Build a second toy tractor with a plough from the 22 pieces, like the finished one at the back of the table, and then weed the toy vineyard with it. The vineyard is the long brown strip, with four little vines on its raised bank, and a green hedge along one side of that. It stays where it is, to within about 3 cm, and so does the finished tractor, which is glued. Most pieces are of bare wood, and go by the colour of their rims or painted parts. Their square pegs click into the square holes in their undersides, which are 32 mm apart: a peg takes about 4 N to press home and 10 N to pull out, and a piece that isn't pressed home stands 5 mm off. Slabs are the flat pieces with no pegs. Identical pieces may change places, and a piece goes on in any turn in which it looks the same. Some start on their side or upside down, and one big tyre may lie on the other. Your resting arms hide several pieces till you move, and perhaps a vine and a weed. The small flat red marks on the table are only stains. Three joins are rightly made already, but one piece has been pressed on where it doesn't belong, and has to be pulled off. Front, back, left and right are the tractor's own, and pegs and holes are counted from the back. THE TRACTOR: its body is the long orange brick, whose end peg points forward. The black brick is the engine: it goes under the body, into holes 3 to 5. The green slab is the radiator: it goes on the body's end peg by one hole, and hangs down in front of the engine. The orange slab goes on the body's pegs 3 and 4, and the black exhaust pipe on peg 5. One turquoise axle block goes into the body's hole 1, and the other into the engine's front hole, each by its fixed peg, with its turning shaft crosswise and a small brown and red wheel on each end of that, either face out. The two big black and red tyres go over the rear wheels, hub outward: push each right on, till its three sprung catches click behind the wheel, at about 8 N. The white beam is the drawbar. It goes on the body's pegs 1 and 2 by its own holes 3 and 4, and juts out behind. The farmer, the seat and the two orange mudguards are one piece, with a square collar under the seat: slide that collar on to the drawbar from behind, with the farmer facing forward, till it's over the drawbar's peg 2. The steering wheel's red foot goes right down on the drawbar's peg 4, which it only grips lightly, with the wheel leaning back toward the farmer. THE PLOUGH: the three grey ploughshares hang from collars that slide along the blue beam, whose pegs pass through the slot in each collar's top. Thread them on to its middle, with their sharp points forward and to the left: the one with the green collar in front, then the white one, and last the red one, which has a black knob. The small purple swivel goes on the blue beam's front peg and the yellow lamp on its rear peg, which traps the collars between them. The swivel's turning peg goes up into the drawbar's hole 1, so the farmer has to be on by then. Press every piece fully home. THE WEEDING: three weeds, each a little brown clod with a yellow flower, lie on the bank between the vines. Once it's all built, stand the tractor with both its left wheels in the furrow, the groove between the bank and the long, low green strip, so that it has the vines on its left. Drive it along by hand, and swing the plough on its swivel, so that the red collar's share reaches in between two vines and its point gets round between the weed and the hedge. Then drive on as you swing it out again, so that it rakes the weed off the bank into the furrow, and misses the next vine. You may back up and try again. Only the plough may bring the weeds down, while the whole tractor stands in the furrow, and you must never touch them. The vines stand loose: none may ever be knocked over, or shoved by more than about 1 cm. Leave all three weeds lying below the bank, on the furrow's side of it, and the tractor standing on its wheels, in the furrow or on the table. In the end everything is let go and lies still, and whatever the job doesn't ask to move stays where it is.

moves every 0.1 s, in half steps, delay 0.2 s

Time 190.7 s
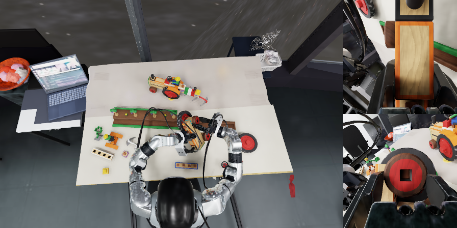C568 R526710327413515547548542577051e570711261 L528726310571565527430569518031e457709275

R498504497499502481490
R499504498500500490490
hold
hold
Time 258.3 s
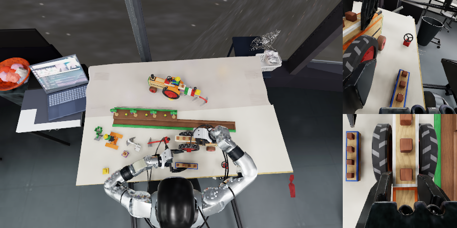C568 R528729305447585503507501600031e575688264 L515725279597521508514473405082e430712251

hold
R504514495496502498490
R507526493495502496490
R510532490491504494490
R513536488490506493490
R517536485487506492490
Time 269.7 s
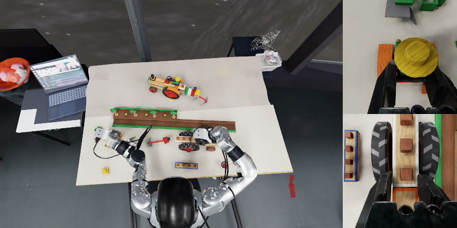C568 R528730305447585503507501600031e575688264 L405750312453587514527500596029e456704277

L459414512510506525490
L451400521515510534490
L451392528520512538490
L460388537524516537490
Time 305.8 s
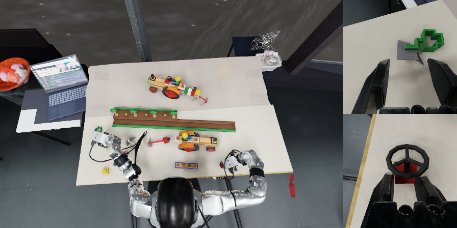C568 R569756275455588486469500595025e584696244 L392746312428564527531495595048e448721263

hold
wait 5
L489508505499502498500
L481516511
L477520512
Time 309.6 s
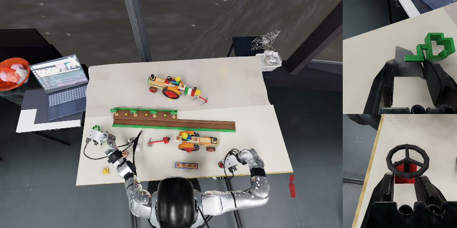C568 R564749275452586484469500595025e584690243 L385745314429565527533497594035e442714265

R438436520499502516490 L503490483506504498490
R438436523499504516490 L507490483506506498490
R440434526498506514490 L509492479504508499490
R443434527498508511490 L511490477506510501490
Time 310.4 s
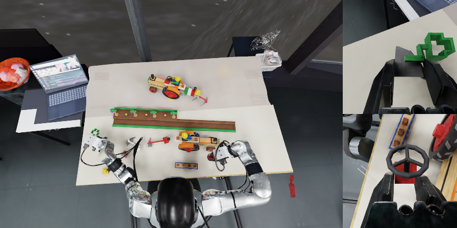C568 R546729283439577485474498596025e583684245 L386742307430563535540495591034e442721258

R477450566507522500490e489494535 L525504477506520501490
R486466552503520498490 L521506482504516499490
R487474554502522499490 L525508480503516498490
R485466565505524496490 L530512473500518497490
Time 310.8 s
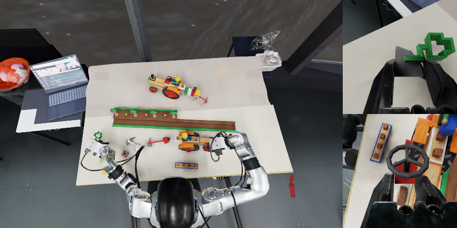C568 R539720293436577493483495598025e582684251 L389742303433561543550494586034e443726251

R480460571506526495490 L533516467500520497490
R474468563503528488490 L545514460498524497490
R468480551500528483490 L553514457496528495490
R469488540497526482490 L551512458496526495490
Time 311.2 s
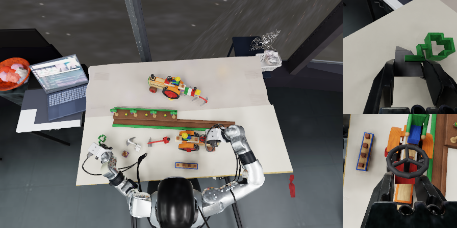C568 R535714303436577501495494600025e579685258 L394744298439561550560494580034e443729244

R479504512494516482490e484476522 L541508465495520496490
R488514494495510484490e491478509 L534506473496516498490
R489520481492504486490 L527506476496512498490
R487516482493502490490 L521506478496510498490
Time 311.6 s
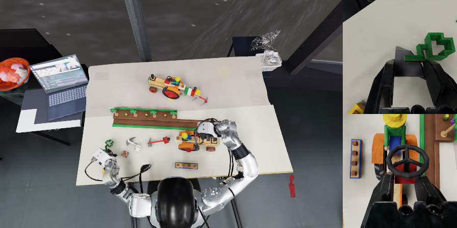C568 R530714308445583506506497600025e574683265 L403746293448563557571495570034e444731236

R491508494501502494490 L510510483496504498490e490496465
R496506501 L504516485e487494462
R498506504 L503520493
R499506506 L504520495
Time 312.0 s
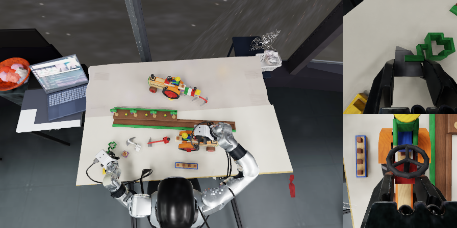C568 R528718305450587502508502600025e574682265 L406746290451564559575497566034e444731233

R497506507504498499490 L499520491
R497504507 L495520486
R497498507 L493516487e496496481
R500494507e499488498 L493510487e495496484
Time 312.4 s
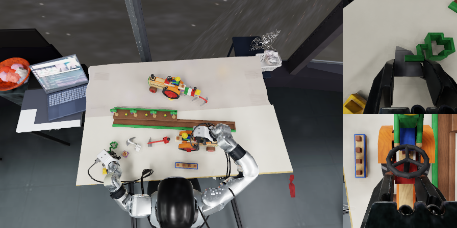C568 R528721304450587502508503600025e575683265 L407748291452564560576496565034e443731229

R499492508 L496508488
R497490507 L496506488
R499490508 L493506487
R499490508 L495504489
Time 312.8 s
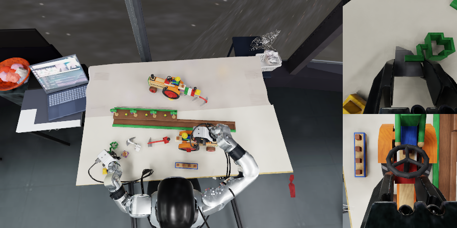C568 R528722304451587501507503600025e574682265 L407749291452565559576497565034e443730228

R499490508 L495502494
R501494504 L498502497
hold
hold
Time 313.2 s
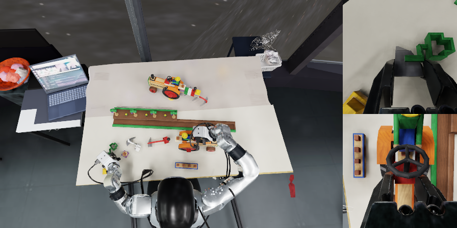C568 R528721305451587503507501600025e574682265 L406750290451565558575496566034e443730227

hold
hold
L500504497
L500508497
L500510500
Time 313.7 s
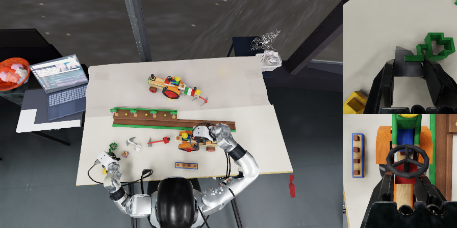C568 R528721305451587503507500600025e574682265 L406750290451565558574496567034e443730227

L501510502500502500490
L500510500
L500510500
L498506501
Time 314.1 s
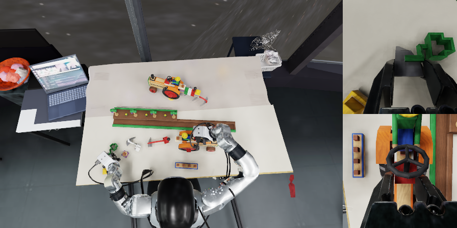C568 R528721305451587503507500600026e574682265 L406752289452566558575496566034e443730226

hold
L500504497
L500504497
L500504497
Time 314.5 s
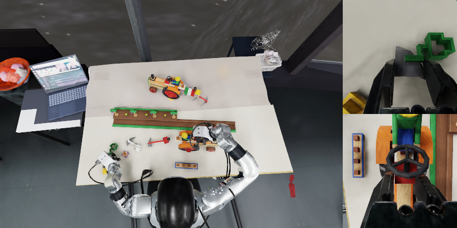C568 R528721305451587503507500600026e574682265 L406752290452565559575495566034e443730226

L500504497
L500504497
L500502497
hold
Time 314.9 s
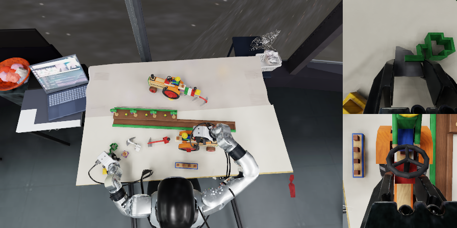C568 R528721305451587503507500600026e574682265 L406752290452565559575495566034e443730226

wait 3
R500504500
R500506500503502500490
R500508500
R500512497
R499508498
R499508498
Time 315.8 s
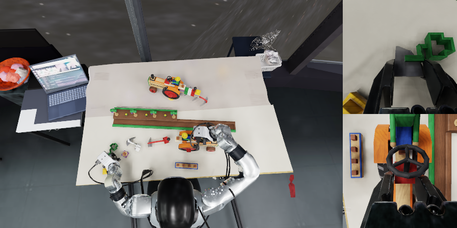C568 R529722306451587505509499600026e575682264 L406752290452565559575496566034e443730225

R497508500
R498510497
R498510497
R498510497
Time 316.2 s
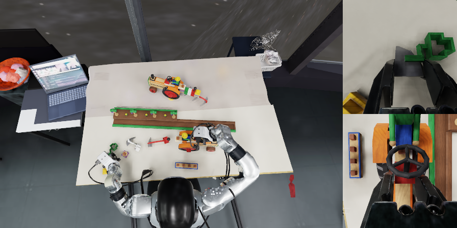C568 R529723306451587505509499600026e575682264 L406752290452565559575496566034e443730225

R499510498
R498510497
R499508498
R499508498
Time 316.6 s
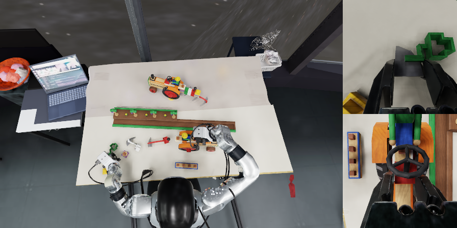C568 R529724306451587505509499600026e575683264 L406752290452565559575496566034e443730225

R499508498
R499508498
R499508498
R500506500
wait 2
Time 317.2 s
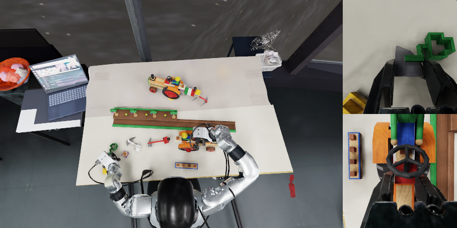C568 R528724305450587505508499600026e575683264 L406752290452565559575496566034e443730225

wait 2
R500506500
R499510498
R502514499
R503514498498500497490
R504512495
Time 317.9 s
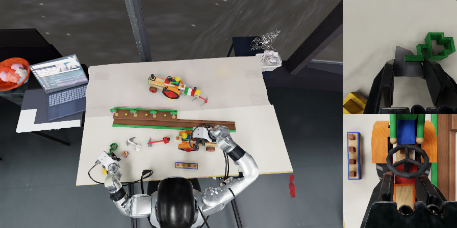C568 R528726305450587505509499600026e575684264 L406752290452565559575496566034e443730225

R507516493494502495490
R510518493494502495490
R509520491494502495490
R509520491492502496490
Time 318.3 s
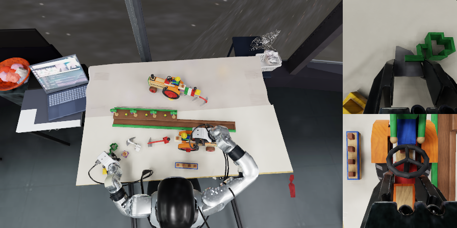C568 R528726305451587505508499600026e575684265 L406752290452565559575496566034e443730225

R507518493493504497490
R507518493493504497490
R507518493493502497490
R504512495496502498490
R502504499499500498490
R500502500
R500498500500500500490
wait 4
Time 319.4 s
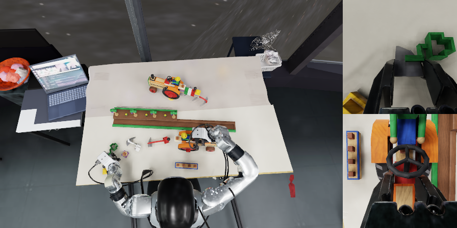C568 R528726305451587505508499600026e575684265 L406752290452565559575496566034e443730225

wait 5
R498500501501500502519 L500502500500500500514
R498500501501500502519 L500500500500500500511
R499500498500498500513 L501496504503502500507
R497498500 L501488512506502501500
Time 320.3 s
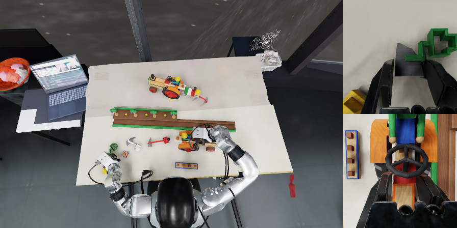C568 R528726306451587505508499600036e575684265 L406754288452567557575497566041e443730225

R504484499 L510476500
R512472499 L518466484
R516450495500498503500 L533456471504506502500
R518434494497496507500 L539454465503512500500
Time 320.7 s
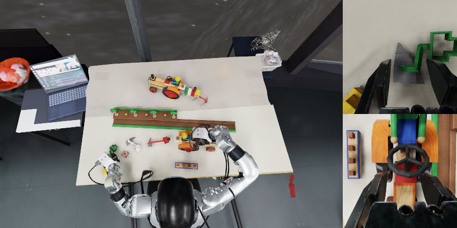C568 R529725305451587505508499600043e575683264 L407752288452566557575497567044e443730225

R517430483495490514510 L541464475504526502509e489482451
R514436472494486519510 L543476488504538502509e476466433
R516466461495484521506 L545486504504544502505
R517492458495484521500 L550484521507548500500
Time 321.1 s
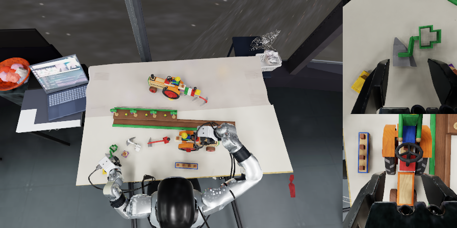C568 R532715303447585501504501600050e577680261 L412746282456565562580498560050e444730221

R516522454497486520500 L542488521506546501500
R510536453499486518500 L537490520504544502500
R502548452501490522500 L533494518500544503500
R494552450500494524500 L529496519497544502500
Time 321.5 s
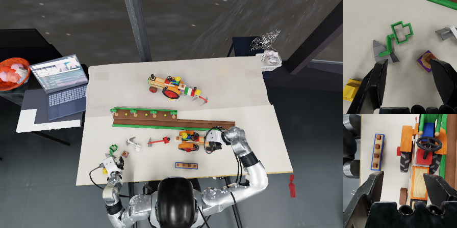C568 R537715296439579494497505600053e580679254 L420743285475563574594497534053e439723212

R491532467501496519500 L515498511498528501500
R485530466502500523500 L510504510497526500500
R482540461500506527500 L511504512496532501500
R484548455497516534500 L509508513491538504500
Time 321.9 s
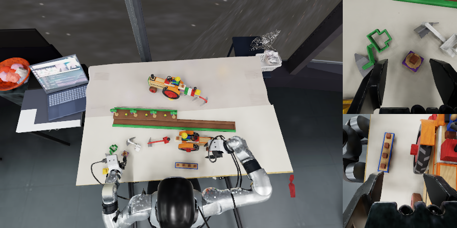C568 R537723288430572493494504600053e582679247 L426742288493564577599498510053e434717212

R480540462501520539500 L508510511489538505500
R488534474504526539500 L500514507488534504500
R497532482504530536500 L495514504486532505500
R512536489506536533500 L490516497485532506500
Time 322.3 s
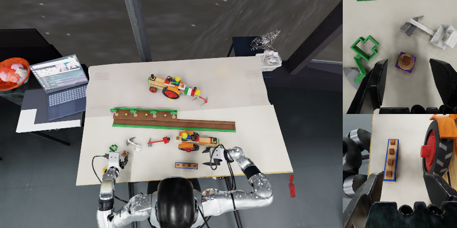C568 R535731281418557500503504600053e583681243 L429744290510568572599500486053e429711214

R521538492507536527500 L488518494485530506500
R520528493505526516500 L486514495490520503500
R520526493504516509500 L485510493491512501500
R517526490501512504500 L486506495492510503500
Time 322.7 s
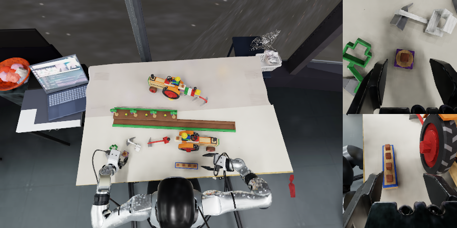C568 R536737280411541518521502598053e584686241 L429747289522575562594500467053e425705217

R515530487498512504500 L485502496494508505500
R514526485497510502500 L485502496495506504500
R511524485497508502500 L487500499497506502500
R511524485498506501500 L487500499497506502500
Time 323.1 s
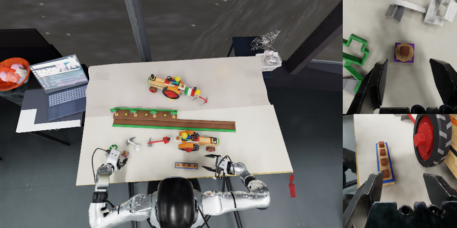C568 R538740280411536527529500596053e585690240 L428749287526579556591499460053e423702219

R510524483498506501500 L487500499498504504500
R510524483497506502500 L487498499498504504500
R510520483 L488498501
R508514487 L487496502
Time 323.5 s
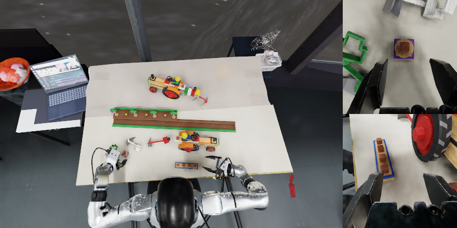C568 R540743279411534531532499595053e585693240 L428750286528580552590498456053e423701219

R506510488 L488496504
R503510488 L489494505
R503510488 L491494504
R502508489 L491492504
